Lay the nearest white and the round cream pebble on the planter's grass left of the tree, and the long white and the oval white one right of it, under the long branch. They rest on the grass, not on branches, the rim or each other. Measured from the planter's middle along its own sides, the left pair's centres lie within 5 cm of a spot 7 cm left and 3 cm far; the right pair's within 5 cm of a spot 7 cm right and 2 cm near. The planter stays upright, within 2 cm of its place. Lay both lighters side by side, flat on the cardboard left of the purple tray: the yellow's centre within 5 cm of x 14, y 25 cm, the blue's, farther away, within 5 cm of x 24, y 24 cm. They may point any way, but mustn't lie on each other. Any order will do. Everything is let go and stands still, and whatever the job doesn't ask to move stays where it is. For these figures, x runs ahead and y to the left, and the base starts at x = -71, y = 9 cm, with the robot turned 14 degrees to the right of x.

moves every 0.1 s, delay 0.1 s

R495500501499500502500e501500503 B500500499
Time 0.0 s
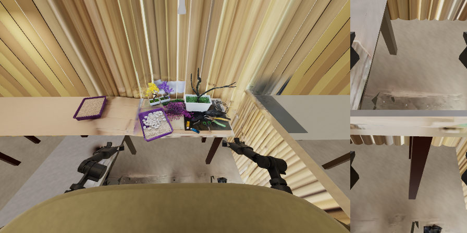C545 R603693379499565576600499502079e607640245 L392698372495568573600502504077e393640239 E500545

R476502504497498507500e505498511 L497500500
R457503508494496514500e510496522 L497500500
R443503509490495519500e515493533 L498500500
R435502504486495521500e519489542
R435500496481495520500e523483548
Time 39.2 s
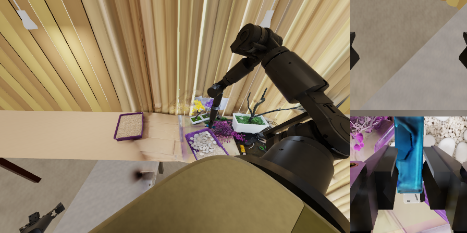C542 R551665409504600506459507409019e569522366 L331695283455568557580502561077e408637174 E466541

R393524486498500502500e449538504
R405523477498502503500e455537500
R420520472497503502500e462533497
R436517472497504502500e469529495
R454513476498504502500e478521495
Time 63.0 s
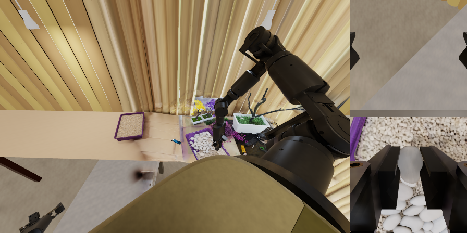C542 R572668366515598486427501431016e587521365 L331695283455568557580502561077e408637174 E466541

R527453508505500502500
R530456508506500501500
R534459509506500501500
R537461510505499502500
R540464510505500502500
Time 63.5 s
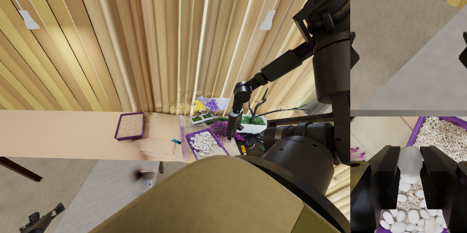C542 R589645371513599496429507430016e608504348 L331695283455568557580502560077e408637174 E466541

R541467510505501502500
R523481506503501501500
R505495502
hold
hold
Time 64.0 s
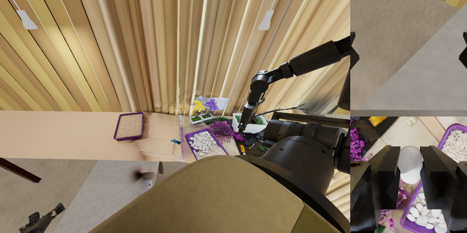C542 R600637374511599500428509431016e621500336 L331695283455568557580502561077e408637174 E466541

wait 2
R500501502501500501500e501500500
R501505506502503502500e502502500
R504510512504506503500e504504502
R508514518505509505500e505506502
R512517524507511506500e507508503
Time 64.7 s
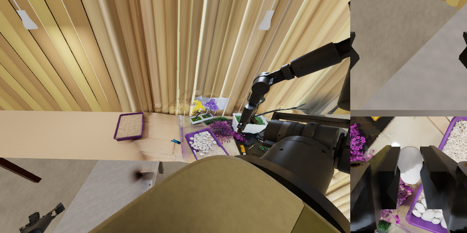C542 R601641378507600505422508437016e622502336 L331695283455568557580502560077e408637174 E466541

R518519528509513507500e509509503
R525520530510514507500e510510503
R532519531511515507500e510512503
R539518530512514506500e511512502
R545515528512513505500e511513502
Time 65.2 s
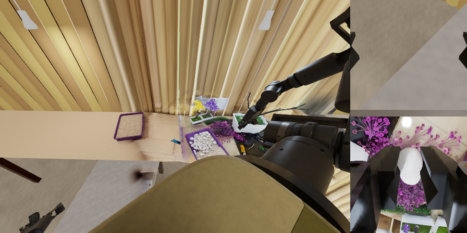C542 R615650395497597524408507462017e627507337 L331695283455568557580502560077e408637174 E466541

R550512524512512504500e510512502
R552509519512512504500e510512501
R553505513511509503500e511512500
R552501508511508503500e511511499
R547499504510506502500e509510499
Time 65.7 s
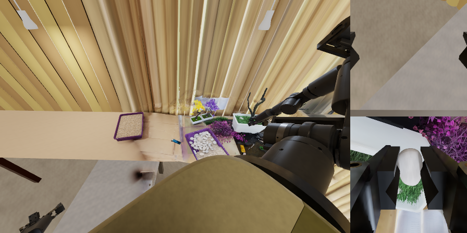C542 R641654406496589545402505482017e632513338 L331695283455568557580502560077e408637174 E466541

R543497500508505502500e508510499
R536495497507503502500e507508499
R529495494505501501500e506507499
R523496494504501501500e505506499
R516497495503500501500e503505500
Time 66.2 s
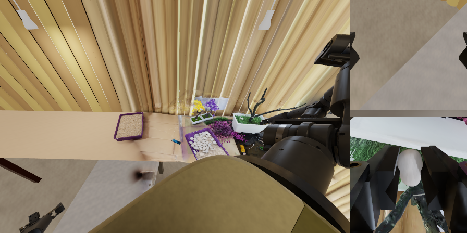C542 R659651405496583555401504488017e635517337 L331695283455568557580502560077e408637174 E466541

R509498496e502503500
R503499498e501501500
hold
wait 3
R501502506
R503505511
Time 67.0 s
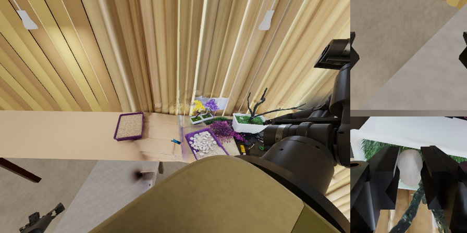C542 R662651405496583556401503488017e636518338 L331695283455568557580502560077e408637174 E466541

R503506512
R503505510
R503505510
R503506511
R503506512
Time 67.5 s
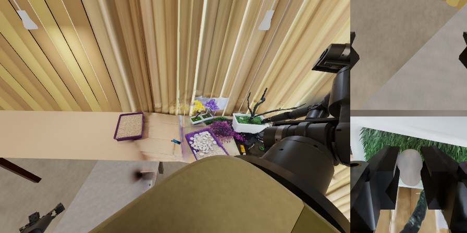C542 R663654411496583556401503488017e638523338 L331695283455568557580502560077e408637174 E466541

R503506511
R503507510
R503508510
R503508510
R502507509
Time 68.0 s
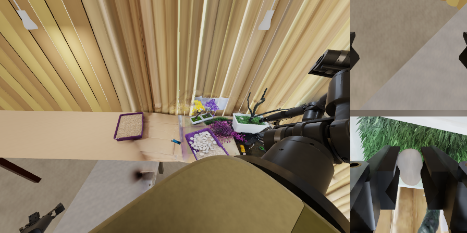C541 R664657418495582556401503488017e640528339 L331695283455568557580502560077e408637174 E466541

R501509508
R501511508
R502512507
R502508504
R501508503
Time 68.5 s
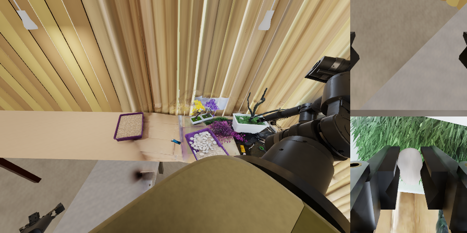C541 R664662422495583556401503488017e641535340 L331695283455568557580502560077e408637174 E466541

R500510506
R501510506
R501508503
R501506501
R501504501
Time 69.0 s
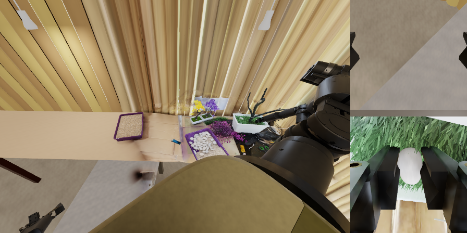C541 R664666424496583556401503488017e640539342 L331695283455568557580502560077e408637174 E466541

R501503501
R500502501500500500515
R500501500500500500515
R501500500500500500512
hold
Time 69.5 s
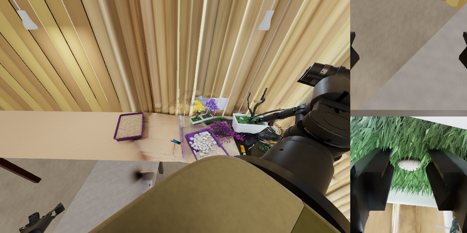C541 R664667425496583556401503488030e639540343 L331695283455568557580502560077e408637174 E466541

hold
hold
hold
R500496497
R500492495
R498482489
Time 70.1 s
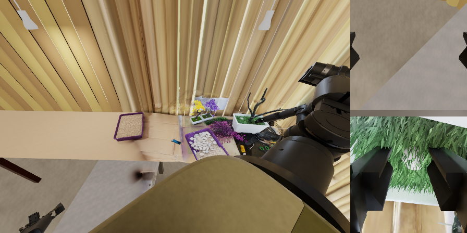C541 R665665423496583556401504488030e640537341 L331695283455568557580502561077e408637174 E466541

R499483489
R500474487
R500468473501500500514
R499463469501501501514
R498471472501502501511
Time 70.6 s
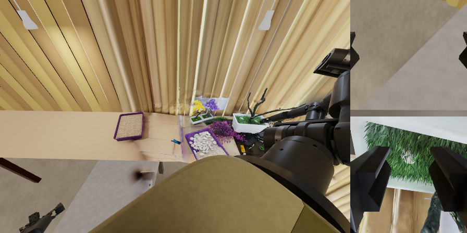C541 R665652410496583555401503488041e640524336 L331695283455568557580502560077e408637174 E466541

R499479478
R499490489
R500497498
hold
hold
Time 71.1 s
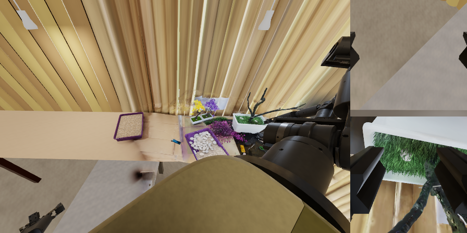C541 R665647404496583556401504488043e637516335 L331695283455568557580502560077e408637174 E466541

hold
R499501501e499500502
R498504502498502499500e496500505
R495509503496504499500e493500510
R491515503495505499500e490502515
R487523499493507499500e488505519
R481529493490508500500e486507521
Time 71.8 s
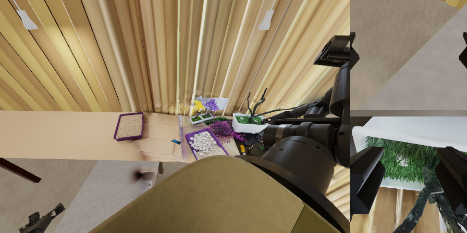C541 R660653406501586550400504496043e633517340 L331695283455568557580502560077e408637174 E466541

R474535485487508501500e484509523
R467540476485508501500e483512524
R462542467484508502500e483514524
R457541460483508504500e485516521
R456539454482508504500e486517519
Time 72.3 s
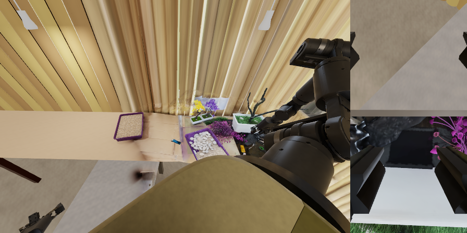C541 R642674393504597525400502509043e625523351 L331695283454568557580502561077e408637174 E466541

R457533453483506504500e485517519
R462526456485505504500e488515514
R470518465489504503500e492512510
R482510479493502502500e495507506
R494504492497500501500e498503502
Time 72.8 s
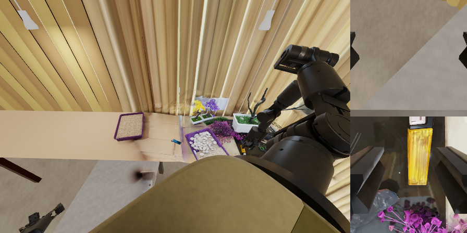C541 R625686372499600501401499516043e620529357 L331695283455568557580502561077e408637174 E466541

R499501498
hold
hold
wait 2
R500505503
R499510507
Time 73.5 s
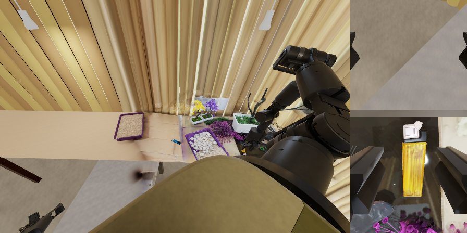C541 R625687372499600500402499517043e619531358 L331695283455568557580502560077e408637174 E466541

R499509506500499500500
R500510502
R500512501
R501509500
R501506500
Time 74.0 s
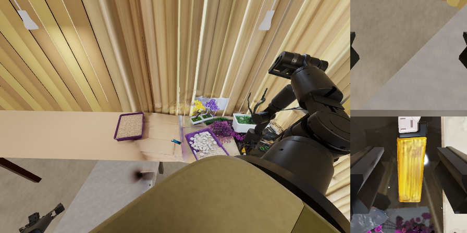C541 R624692374499600500401499517043e619536360 L331695283455568557580502561077e408637174 E466541

R500504500
R500504500
R500501500500500500495
R500498500500500500495
R500498500500500500495
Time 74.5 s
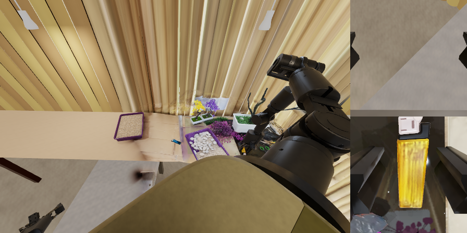C541 R625693374499600500401499517038e619537360 L331695283455568557580502561077e408637174 E466541

R500499500500500500492
R500499500500500500492
R500500500500500500492
R500500500500500500492
R500500500500500500492
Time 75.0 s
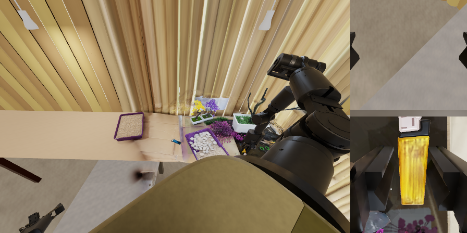C541 R625693374499600501401499517025e619537360 L331695283455568557580502561077e408637174 E466541

R500500500500500500492
R500500500500500500492
R500500500500500500495
R500500500500500500495
R500496500500500500506
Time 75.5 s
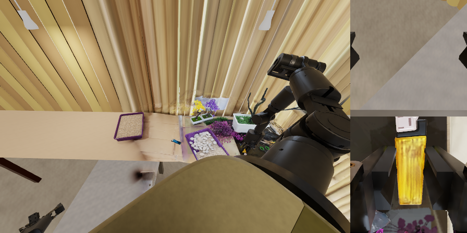C541 R625693374499600501401499517022e619535359 L331695283455568557580502561077e408637174 E466541

R500492500
R496473501
R492455501
R484450504
R480452503
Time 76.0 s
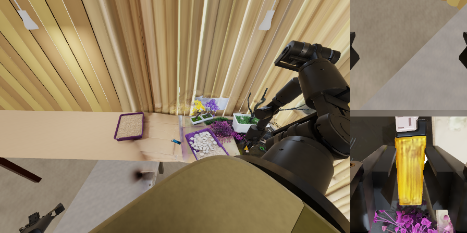C541 R622677373500600500401500517022e618523356 L331695283455568557580502560077e408637174 E466541

R474455503
R471457502
R483475503
R495493502
hold
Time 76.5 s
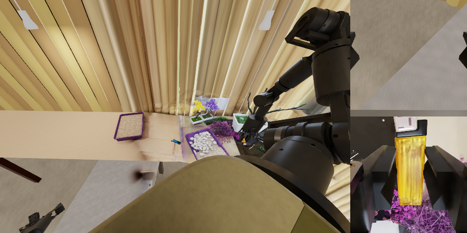C541 R612661374499600500401499516022e610507351 L331695283455568557580502561077e408637174 E466541

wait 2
R497498506501497499500e494499503
R487494522502491497500e480497509
R470490540503483495500e462496515
R449490552504474495500e446497520
R425494553504468495500e431502522
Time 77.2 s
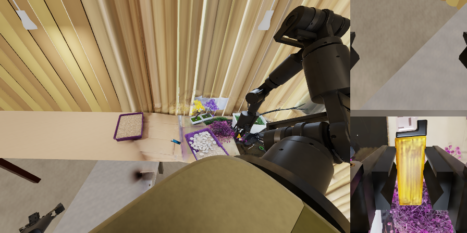C541 R599658389504600506400504492022e595508356 L331695283455568557580502561077e408637174 E466541

R401503542502465495500e421509520
R381514522500461496500e415518516
R370525496498461498500e414526509
R370534469495463500500e418532501
R380537449493466501500e427535495
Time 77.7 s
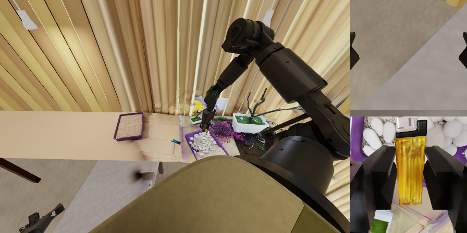C541 R538666394503600508428508431022e557516361 L331695283454568557579502561077e408637174 E466541

R400534440493473502500e440532491
R426526444494480502500e456525489
R458515462496488501500e474516492
R485506485499495500500e491506497
R497501497
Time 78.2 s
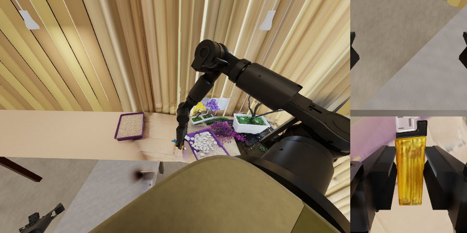C541 R505677371499600500452500412022e535527358 L331695283455568557580502561077e408637174 E466541

hold
hold
hold
R500507500
R500512500
R501514499
